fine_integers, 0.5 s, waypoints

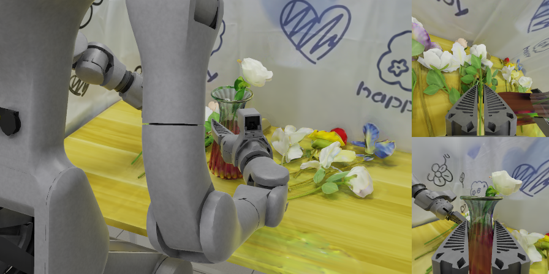R 497 -97 142, 81 57 -9, 58 -82 0, 74. L 560 20 64, 50 -56 -66, -17 -81 56, 15. Camera -601 -542 744, 80 37 -48, 42 -91 0
49705,-9747,14179,-19599,-6185,-17927,7438,55983,2042,6387,24079,-38,7221,1453

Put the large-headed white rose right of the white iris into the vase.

49714,-9740,14183,-19592,-6197,-17923,6899,59516,-87,4317,23950,-459,6181,1589
